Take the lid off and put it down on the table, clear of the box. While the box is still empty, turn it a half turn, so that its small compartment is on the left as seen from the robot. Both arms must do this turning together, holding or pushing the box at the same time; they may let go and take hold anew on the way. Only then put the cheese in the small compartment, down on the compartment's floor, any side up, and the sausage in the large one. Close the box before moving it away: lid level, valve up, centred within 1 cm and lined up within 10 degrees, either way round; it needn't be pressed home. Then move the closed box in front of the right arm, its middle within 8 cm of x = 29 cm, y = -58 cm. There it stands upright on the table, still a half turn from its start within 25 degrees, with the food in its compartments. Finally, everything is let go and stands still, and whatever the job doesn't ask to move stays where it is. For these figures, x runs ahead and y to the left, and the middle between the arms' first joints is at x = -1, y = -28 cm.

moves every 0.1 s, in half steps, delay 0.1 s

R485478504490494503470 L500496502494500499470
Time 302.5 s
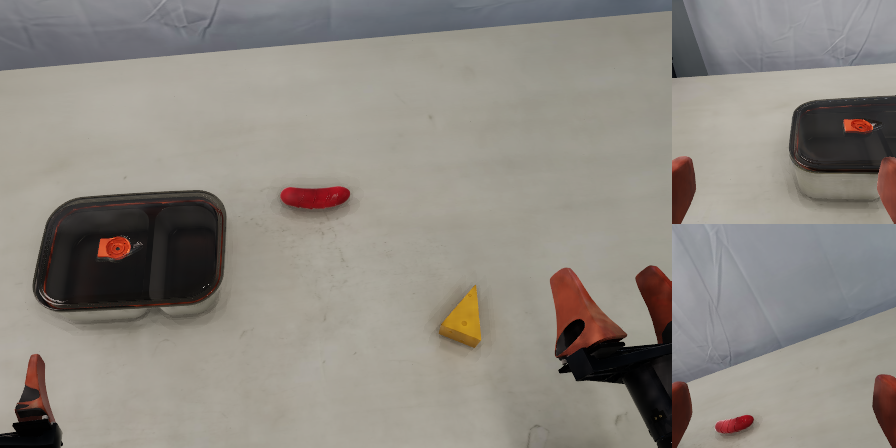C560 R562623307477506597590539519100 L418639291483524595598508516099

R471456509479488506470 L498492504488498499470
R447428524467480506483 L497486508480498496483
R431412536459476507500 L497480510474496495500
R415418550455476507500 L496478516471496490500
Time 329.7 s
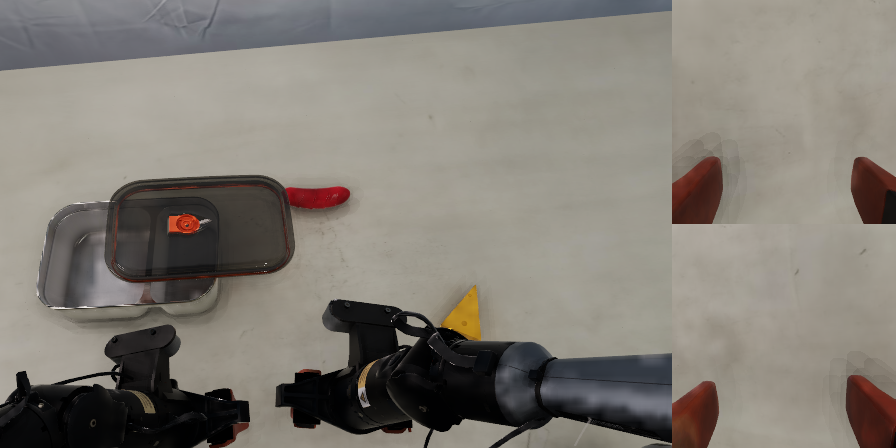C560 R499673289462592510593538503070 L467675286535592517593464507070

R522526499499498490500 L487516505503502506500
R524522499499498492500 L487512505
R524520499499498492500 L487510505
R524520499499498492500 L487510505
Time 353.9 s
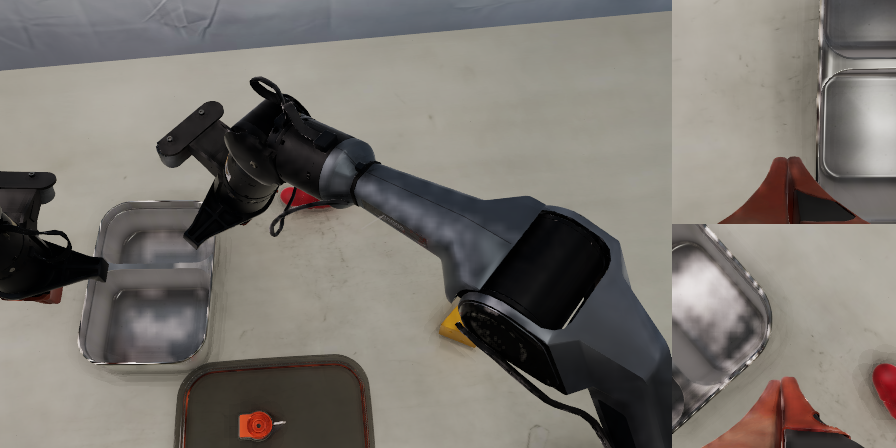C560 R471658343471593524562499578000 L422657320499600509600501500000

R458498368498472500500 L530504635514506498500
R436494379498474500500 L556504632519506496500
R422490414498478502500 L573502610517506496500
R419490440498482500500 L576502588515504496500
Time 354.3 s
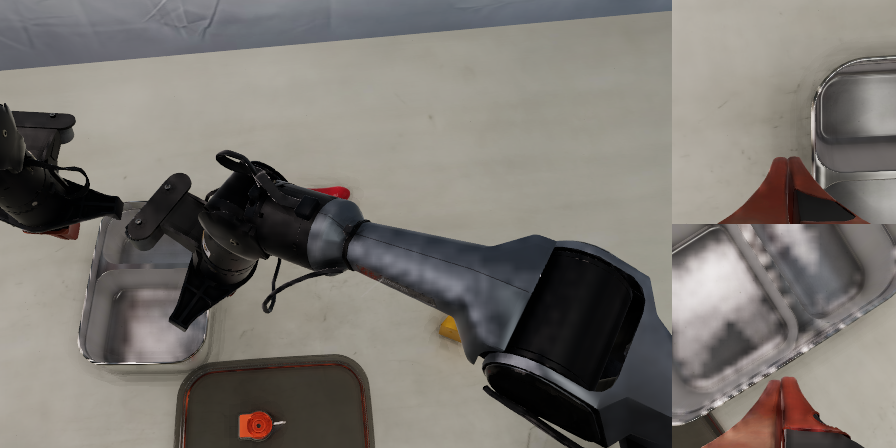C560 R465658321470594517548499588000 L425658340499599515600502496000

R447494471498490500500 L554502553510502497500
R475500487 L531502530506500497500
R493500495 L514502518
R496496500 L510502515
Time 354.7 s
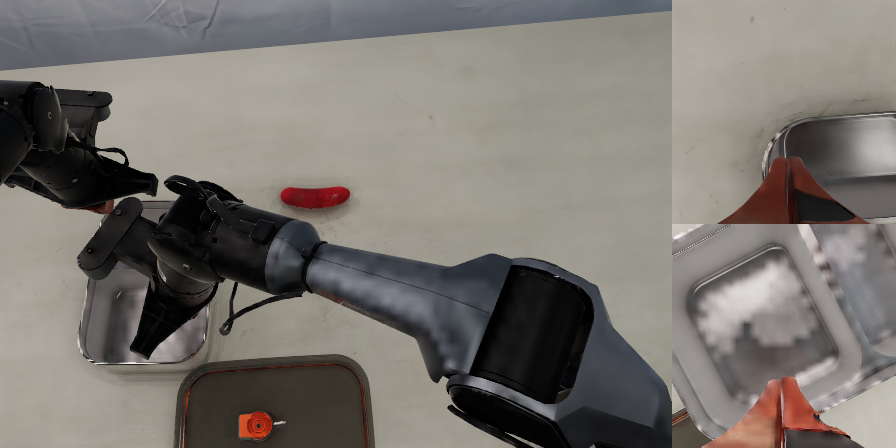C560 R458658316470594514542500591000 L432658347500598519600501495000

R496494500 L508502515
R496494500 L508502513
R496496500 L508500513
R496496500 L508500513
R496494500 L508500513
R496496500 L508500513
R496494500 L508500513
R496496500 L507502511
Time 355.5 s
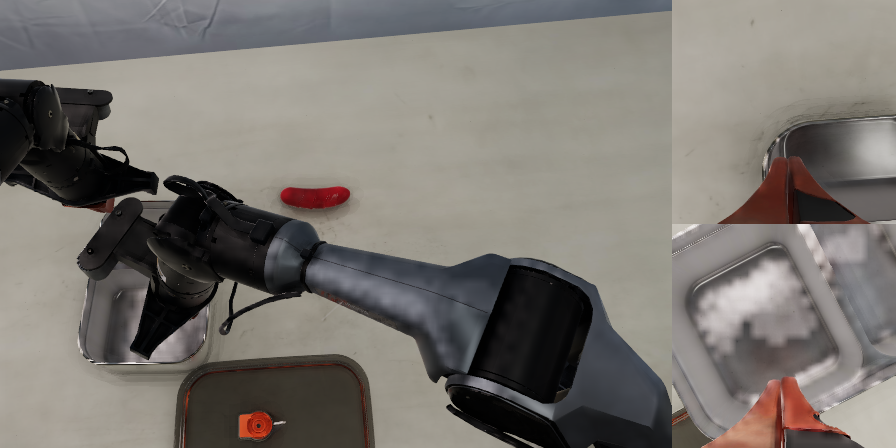C560 R458658316470594514542500591000 L432658348500598519600501495000

R496496500 L507502507
R496494500 L505502505
R496494500 L506500503
R496496500 L504500502
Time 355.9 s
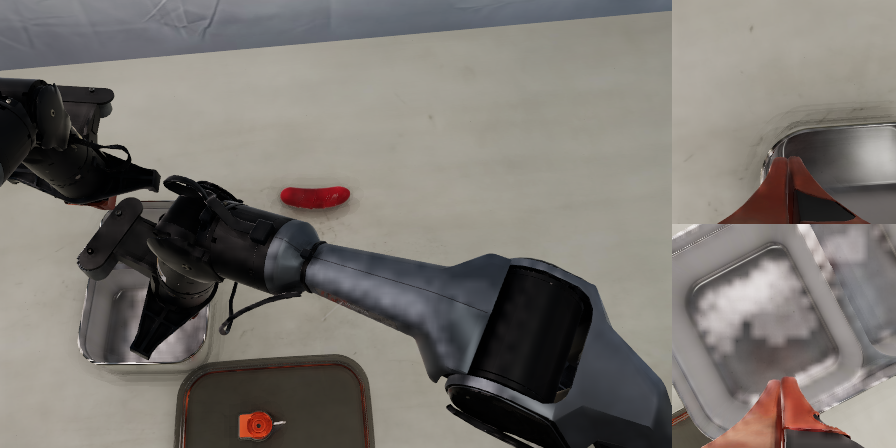C560 R458658316470594514542500591000 L432658349500598520600501495000

R496496500 L504500502
R496494500 L504500500
R496494500 L504500500
R496496500 L504500500
R496496500 L504500500
R496496500 L504500500
R496494500 L504500500
R496494500
R496496500
R496496500
R496496500
R496496500
R485502474500496502500 L507508493500502500500
R472508450500490502500 L512512485498504500500
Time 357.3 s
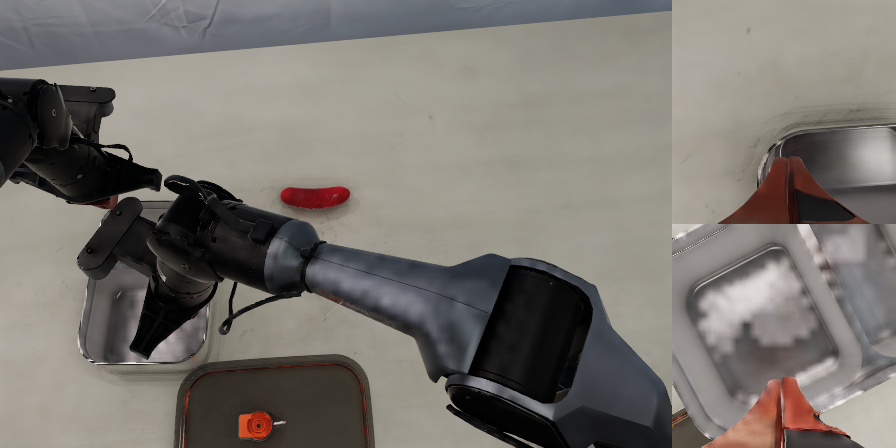C560 R457658316470594514542500591000 L433658349501598521600500495000

R472534450500490502500 L512538483
R477558459500492502500 L508558487
R492572479 L497568494
R506572497498502500500 L486572496500498502500
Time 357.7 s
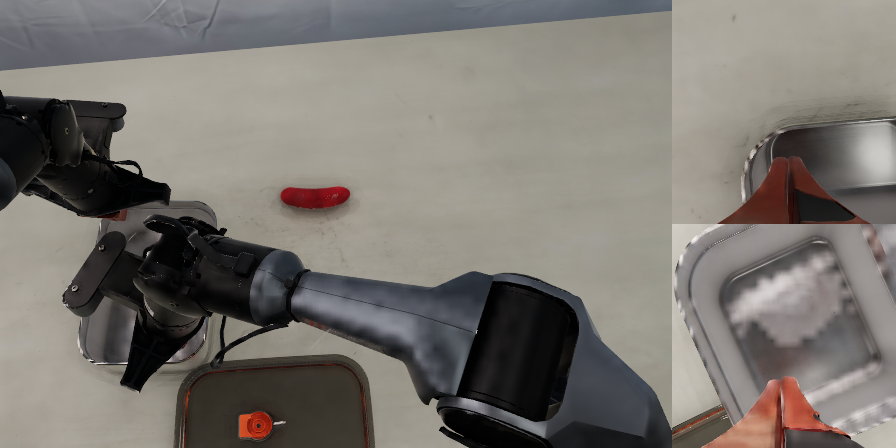C560 R454664309470594512537500593000 L434664347501598520600500494000

R523548513498506500500 L471552486498494502500
R535524524498510498500 L458530479496490502500
R543506547498514500500 L452512464494488501500
R547498560498518500500 L451506452492488501500
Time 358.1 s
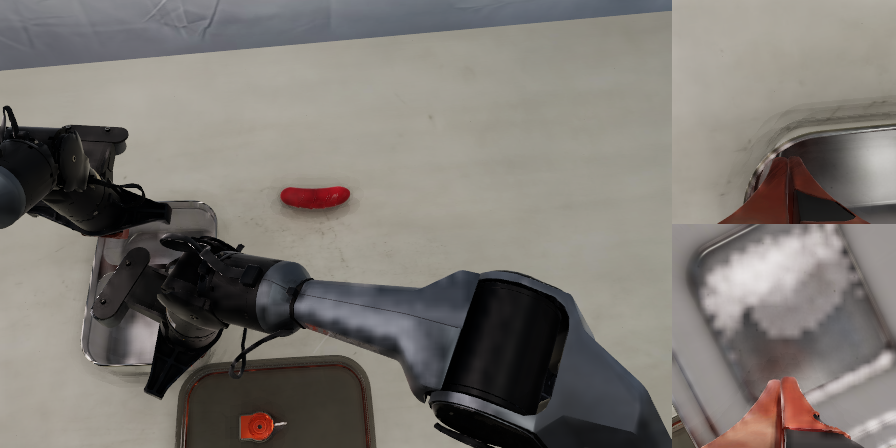C560 R459672310472595512540500592000 L432672345501598519600500496000

R546496570500520502500 L459502443492490501500
R543498574500520502500 L463500439492492501500
R535498577502520502500 L471502438492494501500
R529496578502520504500 L475502437492494501500
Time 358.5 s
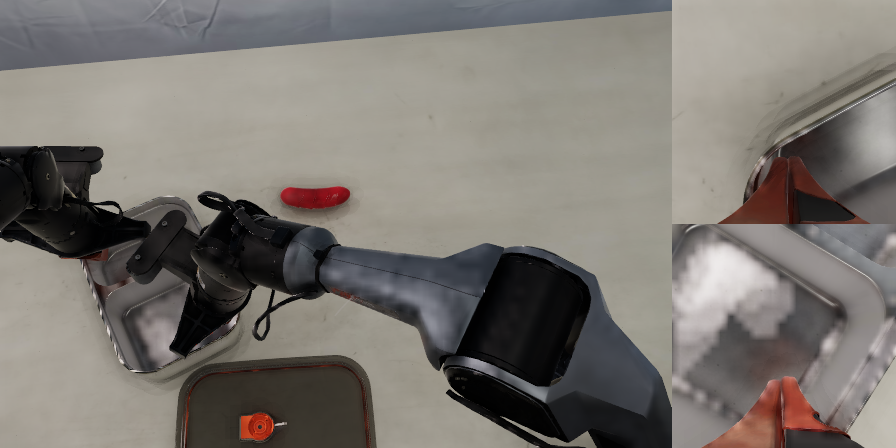C560 R466672321474595515549500587000 L427672337500599515600500501000

R510496582503518506500 L484502434492496501500
R500500585505516509500 L486504432492498501500
R484502583505514509500 L495504427490500501500
R472502579507510511500 L501506422490504501500
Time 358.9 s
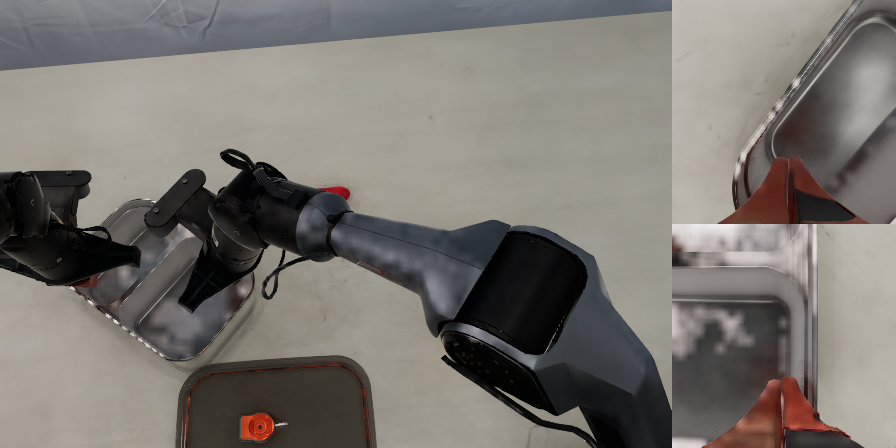C560 R466671334472594519556500583000 L426672328500599513600500503000

R467500571507508511500 L513506423488508503500
R468500563507508511500 L525508426488514503500
R481496542505506507500 L518508448490510503500
R491496523503504504500 L506506465492506501500
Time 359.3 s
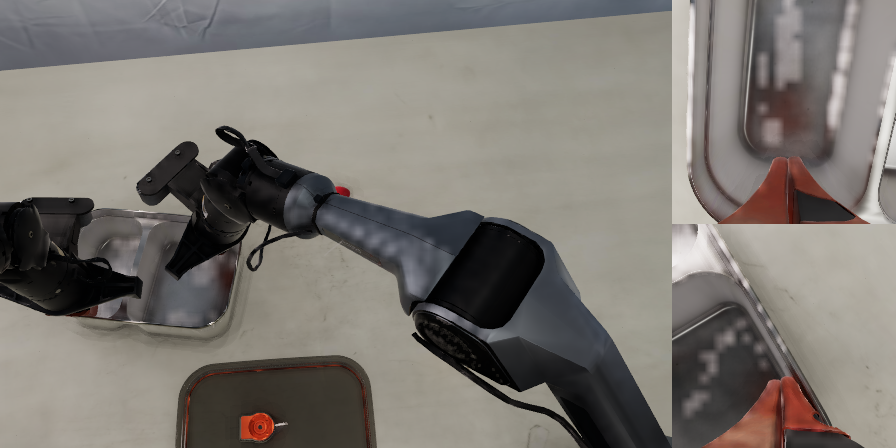C560 R461672344468592524559500580000 L428672319500599510600500500000

R499494512 L499504478494504501500
R501496508 L496504481494502501500
R501496508 L496506481494502501500
R501494508 L496506481494502501500
R501494510 L496506481494502501500
R501496508 L496506481494502501500
R501494508 L496506481494502501500
R501496508 L496506481494502501500
R501496508 L496506481494502501500
R501494508 L496506481494502501500
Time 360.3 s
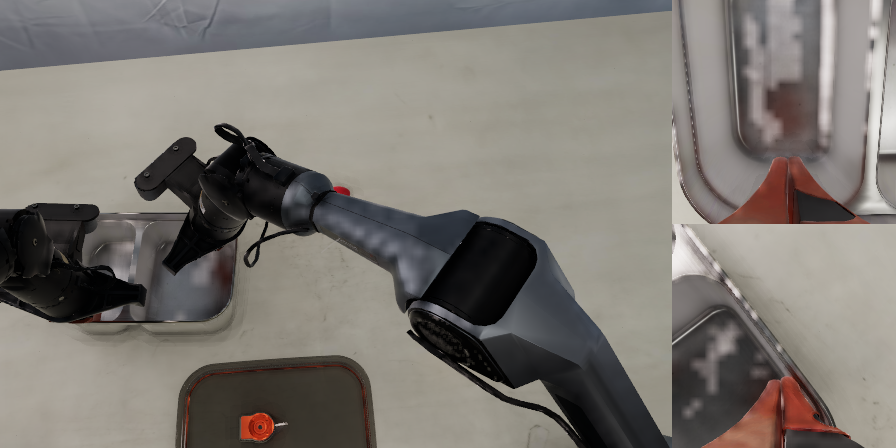C560 R460672345467591524560500580000 L429672317500600510600500499000

R501494510 L496504483494502501500
R501496508 L495504489
R501496508 L497502492
R501496508 L497502492
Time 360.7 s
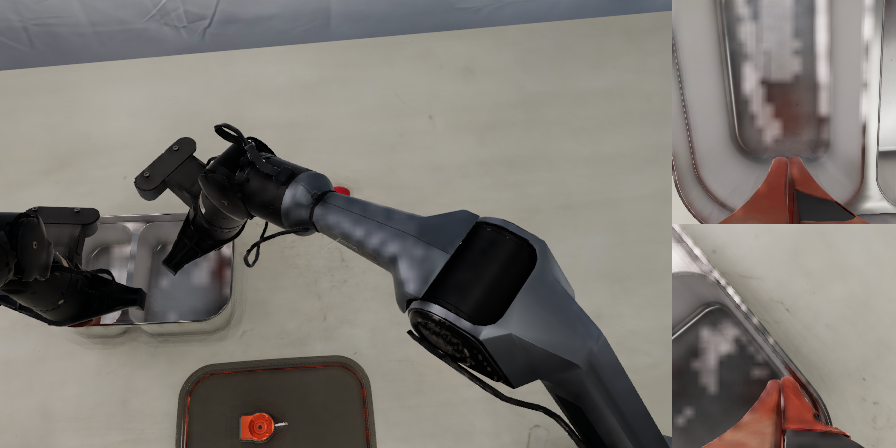C560 R460672345467591524560500580000 L429672316500600509600500498000

R501496508 L497502492
R501496508 L497502492
R501496508 L497502492
R501496508 L497502492
R501496508 L497502492
R501496508 L497502492
R501496508 L497502492
R501496508 L497502494
R501496506 L499502494
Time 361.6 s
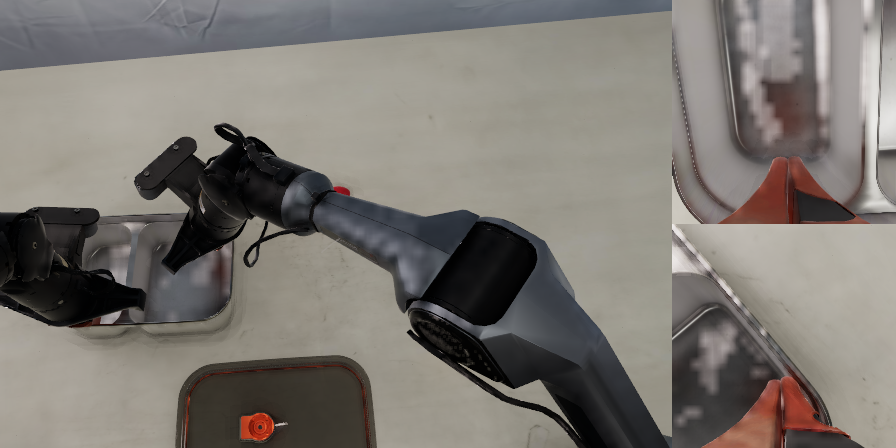C560 R460672345467591524560501580000 L429672316500600509600500498000

R501496506 L498502496
R501498506 L498502496
R505482493500498500500 L495482509500498500500
R508466481498498498500 L491464521
R511432479 L495426524
R509404479498496498500 L501394528506498501500
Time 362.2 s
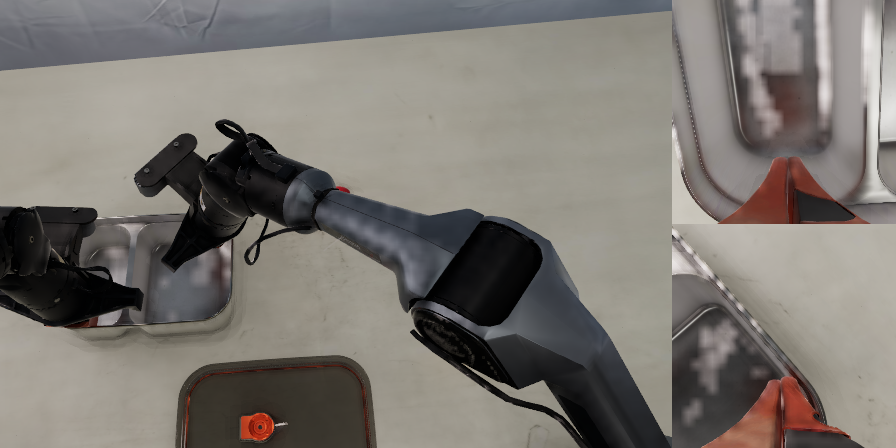C560 R461669345467591525560500580000 L429670315500600505600500498000

R537410494498484496500 L543402525512502499500
R565422510500474496500 L584426518514506500500
R598458526502464496500 L621460515514510498500
R615486532501458494500 L639478519516510498500
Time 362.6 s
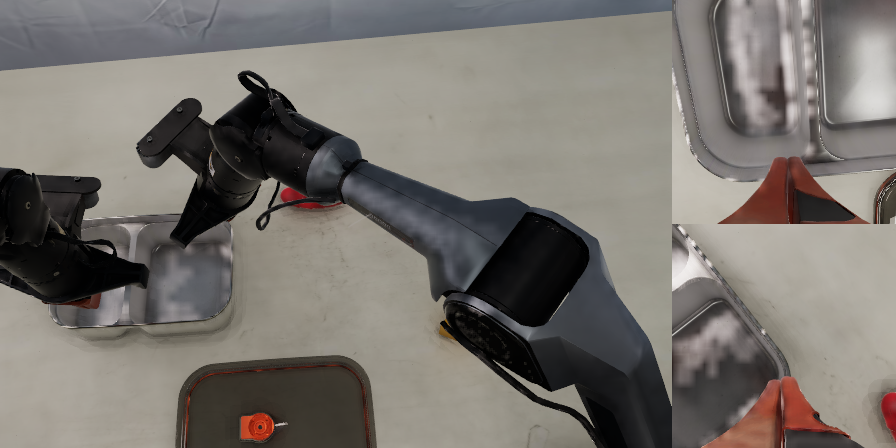C560 R468655347466591523554499584000 L436658316500600506600500496000

R619504531501454494540 L645484520519510496540
R615504532502452496540 L646486522519510496540
R613500532504450498540 L650490524521510494540
R611498530504450498537 L652490525521510494540
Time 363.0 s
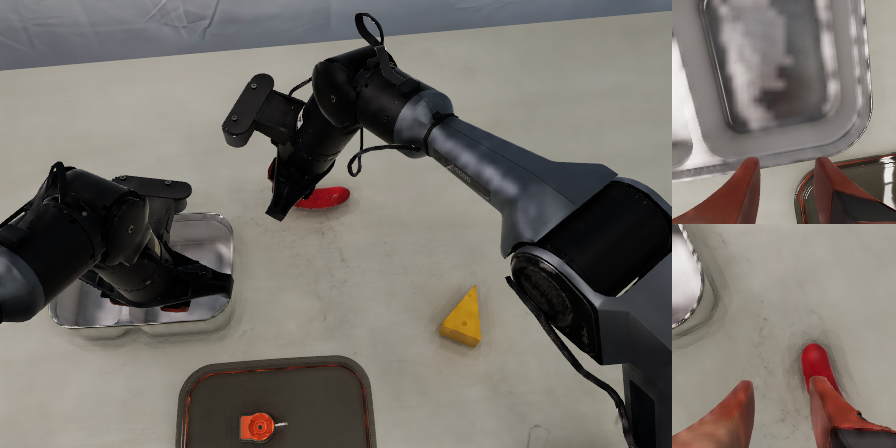C560 R489655355465592517535496594037 L458656315501599510599501488036

R611498528502450496523 L654492525519510492526
R610500525500450496509 L656494523519512492511
R593500517498456498500 L657500521519512490500
R577500515498460500500 L659504519519512490500
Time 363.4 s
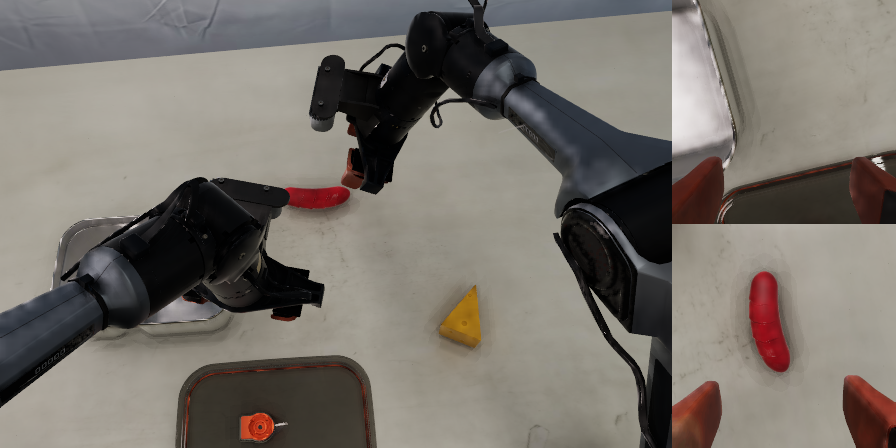C560 R509655363463592511511493599067 L481657316502599516598501481069

R538502503498474502500 L659508517517512490500
R509502493498484502500 L659508517517512490500
R490500487496490502500 L659510515517512490500
R484500484496492503500 L660510511515512490500
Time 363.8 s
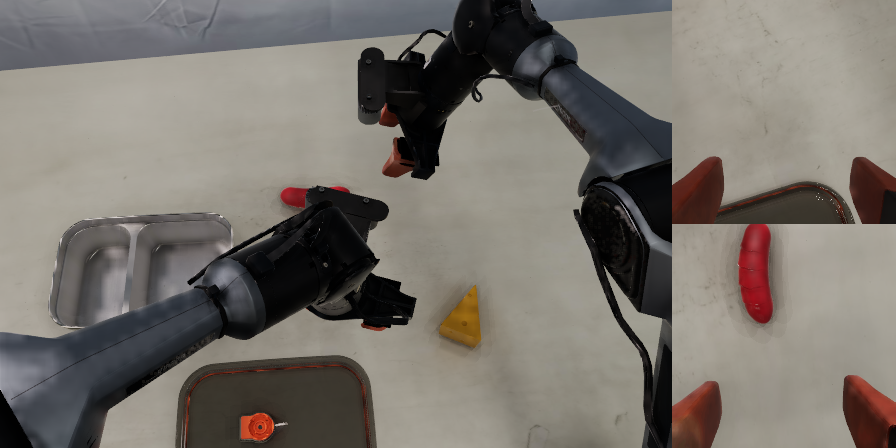C560 R518655366463593508500492600067 L505661317505597522596501473069

R484500484496494503500 L656510509515510492500
R486502484496494503500 L652510506513512492500
R486502484496494503500 L632506506513510494500
R486502484496494502500 L614504504511508493500
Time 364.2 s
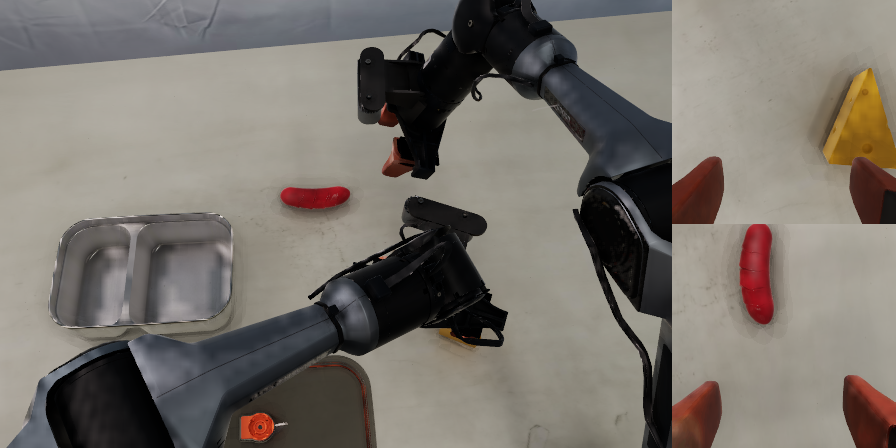C560 R518655366463593507499492600067 L529665318509596527594501467069

R486502484496494502500 L574496505509504493500
R486502484496496503500 L540492505507502495500
R486502484496496503500 L521488507505500495500
R486502484496496502500 L519484508505500493500
